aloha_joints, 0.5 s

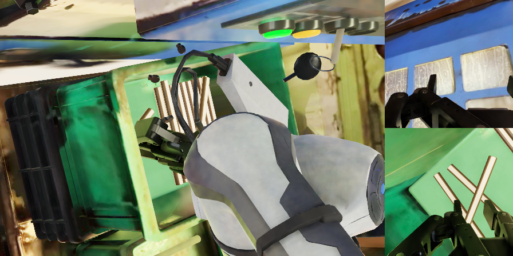R joints -60 7 36 -136 14 147 154, 496 -395 152, 18 15 -97, -16 -97 -18, 34. L joints 1 -63 9 -161 5 127 4, 352 264 409, 49 -2 -87, 0 100 -3, 88. Camera 292 91 817, 28 -63 -73, 16 -71 68
[0.015, -1.107, 0.160, -2.802, 0.083, 2.217, 0.064, 0.99, -1.044, 0.119, 0.632, -2.379, 0.238, 2.566, 2.685, 0.38]

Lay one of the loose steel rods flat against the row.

[0.015, -1.107, 0.160, -2.802, 0.083, 2.217, 0.064, 1.00, -1.025, 0.127, 0.620, -2.390, 0.174, 2.603, 2.727, 0.39]
